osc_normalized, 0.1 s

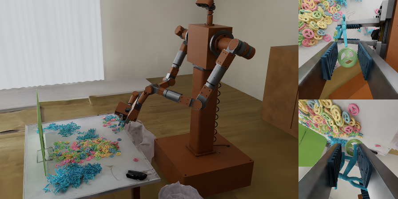R 607 -25 113, 56 69 -47, -83 45 -33, 21. L 571 0 151, 37 -42 -83, -50 -84 20, 29. Camera 1023 1679 930, -32 -88 -34, -94 34 0

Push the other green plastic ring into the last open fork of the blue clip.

[0.000, 0.000, 0.000, 0.000, 0.000, 0.000, 1.00, 0.005, -0.003, 0.006, 0.000, 0.000, 0.000, 1.00]
